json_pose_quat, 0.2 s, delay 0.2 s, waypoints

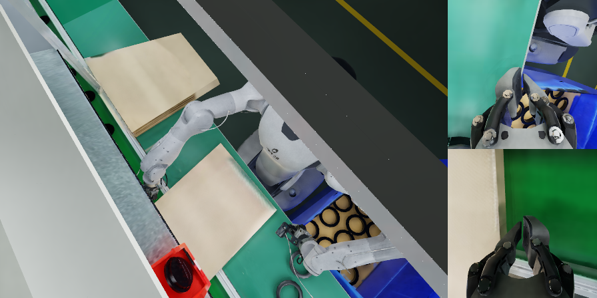R 686 -239 21, 52 23 -82, 8 -97 -22, 0. L 200 318 21, -25 -49 -83, -88 -24 41, 0. Camera 462 89 1239, -19 -24 -95, -78 63 0
{"right": {"position": [0.686, -0.239, 0.021], "rotation": [0.118, -0.954, -0.008, -0.275], "gripper": 0.000}, "left": {"position": [0.200, 0.318, 0.021], "rotation": [0.286, 0.785, -0.548, 0.037], "gripper": 0.000}}

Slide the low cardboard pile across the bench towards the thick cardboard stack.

{"right": {"position": [0.687, -0.237, 0.023], "rotation": [0.125, -0.953, -0.006, -0.275]}, "left": {"rotation": [0.287, 0.787, -0.545, 0.040]}}
